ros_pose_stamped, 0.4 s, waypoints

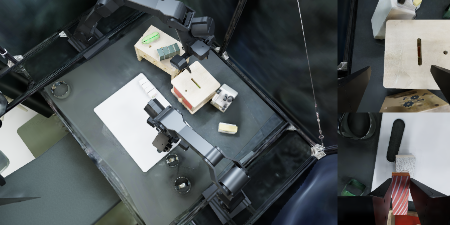R -3 -134 79, 5 2 -100, -23 97 0, 20. L 247 -5 166, 5 -50 -86, -100 -3 -4, 85. Camera -137 -273 1061, 18 20 -96, 76 -65 0
right_pose: {position: {x: -0.0031, y: -0.1340, z: 0.0791}, orientation: {x: -0.116, y: 0.993, z: 0.005, w: 0.026}}
right_gripper: {position: 0.0202}
left_pose: {position: {x: 0.2469, y: -0.0049, z: 0.1662}, orientation: {x: 0.690, y: -0.675, z: 0.200, w: 0.166}}
left_gripper: {position: 0.0852}

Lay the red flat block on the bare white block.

right_pose: {position: {x: -0.0125, y: -0.1275, z: 0.0681}, orientation: {x: -0.116, y: 0.993, z: 0.006, w: 0.026}}
right_gripper: {position: 0.0128}
left_pose: {position: {x: 0.2467, y: -0.0052, z: 0.1654}, orientation: {x: 0.688, y: -0.676, z: 0.202, w: 0.169}}
left_gripper: {position: 0.0858}
